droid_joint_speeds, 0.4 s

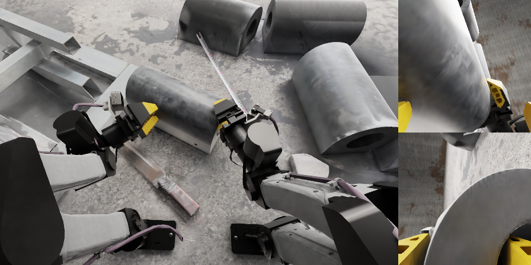R joints 18 83 11 62 -8 80, 328 -40 129, 88 44 -18, -10 -20 -97, 58. L joints 27 90 18 55 78 -55, 302 149 143, 62 -78 -7, -21 -24 95, 94. Camera 57 4 559, 42 3 -91, 4 -100 -2

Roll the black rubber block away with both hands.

[0.00, 0.01, 0.00, 0.00, 0.00, -0.01, 0.50, 0.20, -0.16, 0.23, -0.99, 0.13, 0.59, 0.00]
